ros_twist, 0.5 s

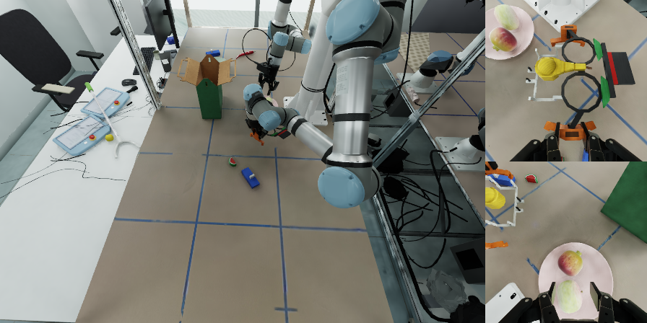R 273 4 153, 21 21 -96, 70 -71 -1, 62. L 322 372 161, -14 -15 -98, -70 71 -1, 39. Camera 388 1115 996, 1 -56 -83, -100 -3 1

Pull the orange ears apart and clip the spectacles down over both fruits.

right_twist: {linear: {x: -0.151, y: -0.185, z: 0.083}, angular: {x: 0.15, y: -0.16, z: 0.00}}
right_gripper: {position: 0.061}
left_twist: {linear: {x: 0.000, y: 0.000, z: 0.000}, angular: {x: 0.00, y: 0.00, z: 0.00}}
left_gripper: {position: 0.000}
